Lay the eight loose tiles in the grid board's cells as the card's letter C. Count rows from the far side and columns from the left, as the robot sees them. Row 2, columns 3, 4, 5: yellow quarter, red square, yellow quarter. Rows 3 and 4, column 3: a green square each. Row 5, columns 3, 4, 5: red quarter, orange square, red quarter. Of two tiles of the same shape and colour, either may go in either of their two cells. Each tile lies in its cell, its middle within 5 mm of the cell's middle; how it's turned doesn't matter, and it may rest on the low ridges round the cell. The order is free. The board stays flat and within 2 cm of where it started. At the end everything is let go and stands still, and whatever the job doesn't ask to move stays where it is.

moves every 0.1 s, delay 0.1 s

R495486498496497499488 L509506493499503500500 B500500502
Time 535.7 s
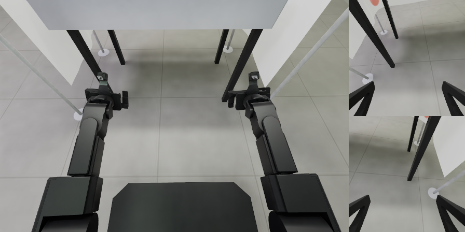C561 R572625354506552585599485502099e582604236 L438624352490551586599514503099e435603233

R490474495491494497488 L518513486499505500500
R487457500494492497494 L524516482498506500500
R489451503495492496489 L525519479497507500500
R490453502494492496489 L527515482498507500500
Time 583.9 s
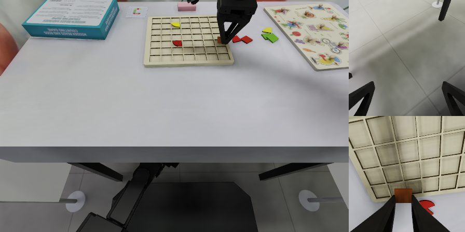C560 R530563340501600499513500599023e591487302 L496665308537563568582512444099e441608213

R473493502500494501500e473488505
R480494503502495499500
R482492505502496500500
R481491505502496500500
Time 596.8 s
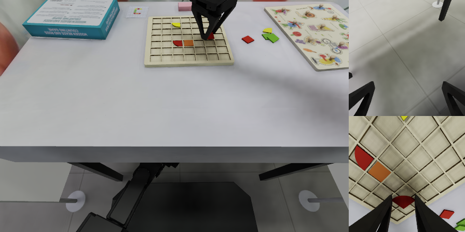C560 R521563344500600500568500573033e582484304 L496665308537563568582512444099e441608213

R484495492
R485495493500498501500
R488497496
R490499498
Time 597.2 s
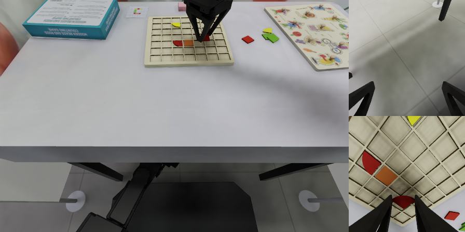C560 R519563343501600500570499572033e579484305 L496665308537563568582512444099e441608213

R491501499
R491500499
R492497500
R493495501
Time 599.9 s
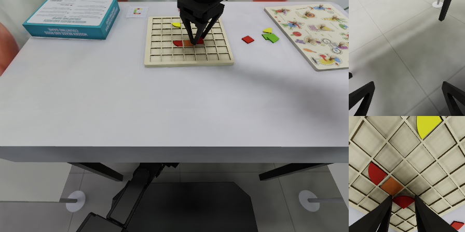C560 R515566344499600500568501573033e577486306 L496665308537563568582512444099e441608213

hold
R502501501
R503501501
R503500501
R503500501
R503500501
R503500501
R503500501
R503500501
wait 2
R500500500500500500514
R500500500500500500507
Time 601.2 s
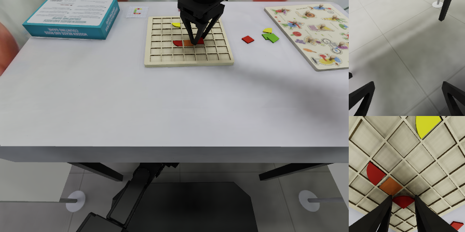C560 R515566344499600500568501573035e577486306 L496665308537563568582512444099e441608213

hold
hold
hold
hold
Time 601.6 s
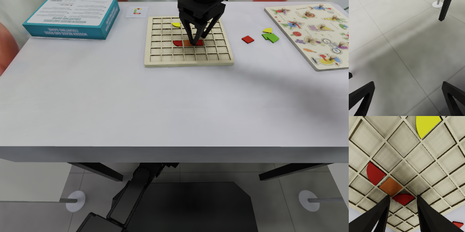C560 R515566344499600500568500573040e577486306 L496665308537563568582512444099e441608213

hold
R500492500
R500484500
R514483502501502500505
R528484504502505501505
R539486503501507501500
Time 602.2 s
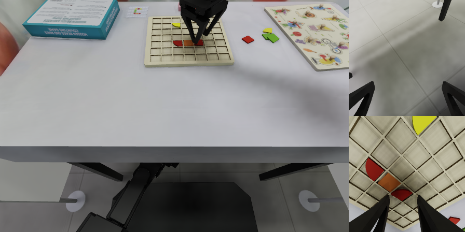C560 R518564344500600500569500572042e578485305 L496665308537563568582512444099e441608213

R526493498499504500500
R522497496499503500500
R527498497500503500500
R535497498500505500500
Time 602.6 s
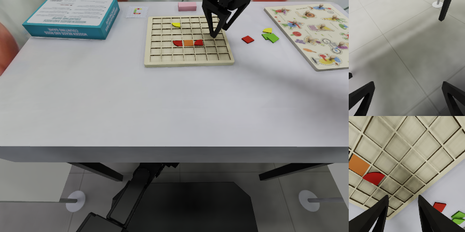C560 R530562346500600499574500567044e587484302 L496665308537563568582512444099e441608213

R528496500501504500500
R520497498501502500500e519502491
R517498497501501500500
R517499496500502502500
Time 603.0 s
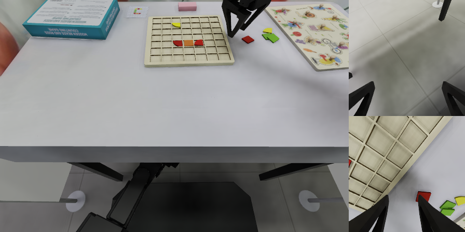C560 R541563347502600500578499562044e595485299 L496665308537563568582512444099e441608213

R516501497500502502500
R511502496499501501500
R507502495
R507502496500501500500
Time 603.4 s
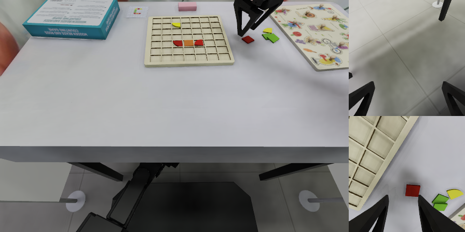C560 R547563348500600501581500559044e600485297 L496665308537563568582512444099e441608213

R508502497
R505504497
R501506499
R500507500
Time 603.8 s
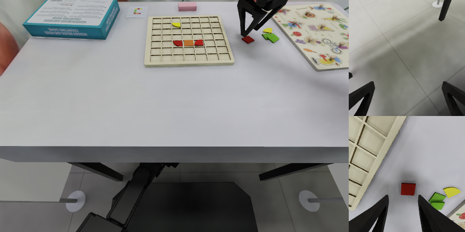C560 R549563348500600501581499558044e601486296 L496665308537563568582512444099e441608213

R500505499
hold
hold
hold
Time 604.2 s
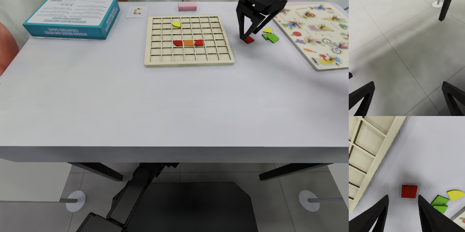C560 R549565348500600500581500559044e601487297 L496665308537563568582512444099e441608213

R503502502500505501500
R507505504500509501500
R505509502499506501500
R502511499498503501500
R502511498
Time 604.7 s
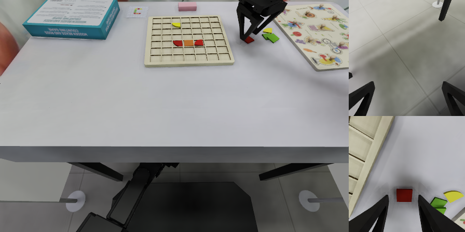C560 R550567349500600501584499554044e601488297 L496665308537563568582512444099e441608213

R501509498e504510501
R500506498e504509501
R500506498
R500505498499500501475
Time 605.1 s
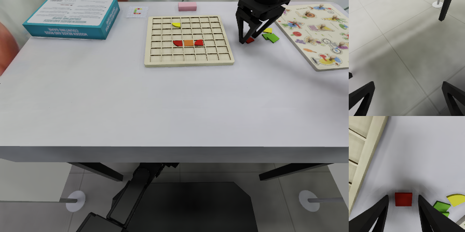C560 R551569349500600500585499553044e601490298 L496665308537563568582512444099e441608213

R500506498499500501475
R501505498499501500486
R502505498
R502505498
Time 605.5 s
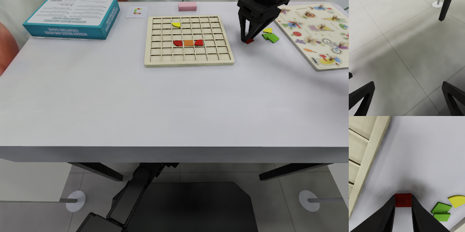C560 R550569349500600501585500553023e601490298 L496665308537563568582512444099e441608213

R502505497
R502492497499500500506
R502478497
R487475504500505501500
R470475511503510501500
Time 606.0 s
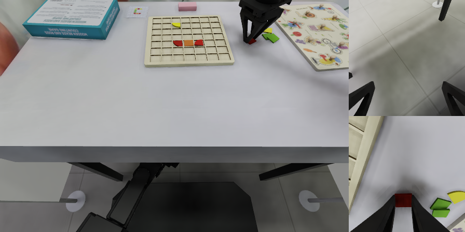C560 R552568348501600498586500550023e601490298 L496665308537563568582512444099e441608213

R458477514503509501500
R464482508502502502500
R468484510502504502500
R467486511501510501500
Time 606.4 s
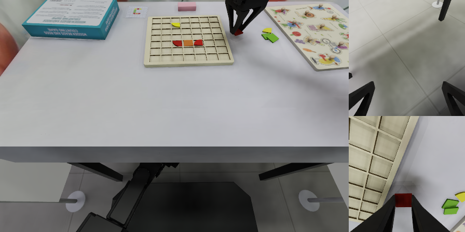C560 R541564351501600499592499540023e592488302 L496665308537563568582512445099e441608213

R457487514502510501500
R462489507501503502500
R467493506500505502500
R466495509500510502500
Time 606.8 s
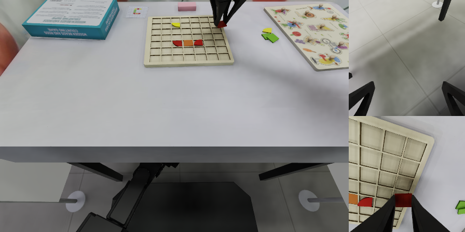C560 R530562355502600500596498527023e581487305 L496665308537563568582512445099e441608213

R458494511501509502500
R462493505500504502500
R470494505500504502500e478507506
R475496507500507502500e481509506
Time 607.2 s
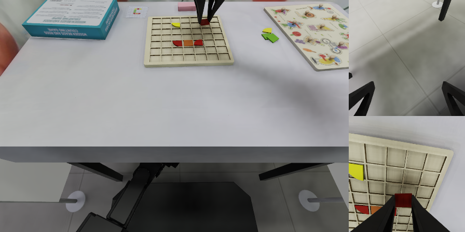C560 R519562358502600500599498516023e570489309 L496665308537563568582512444099e441608213

R475498507501506502500
R473497503500503502500
R475494502500502502500
R482494503501503502500
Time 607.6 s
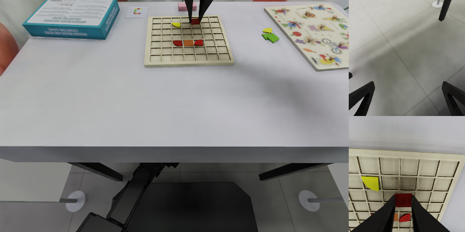C560 R513563361502600500600498507023e564492310 L496665308537563568582512444099e441608213

R484495502
R484496500499501502500
R486498501
R489500501
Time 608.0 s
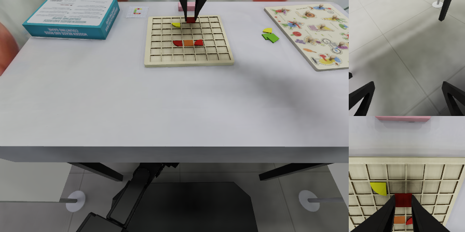C560 R511563363501600501600498503023e561493311 L496665308537563568582512444099e441608213

R492501501
R492499500
R492497499
R491495498
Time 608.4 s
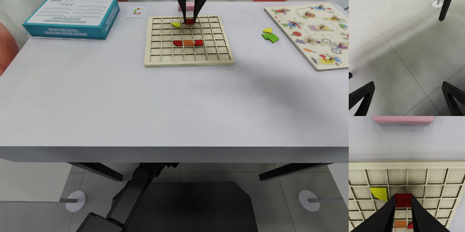C560 R510564364501600500600499501023e559495311 L496665308537563568582512444099e441608213

R492495498
R491495498
R492495498
R493495498
R496495499
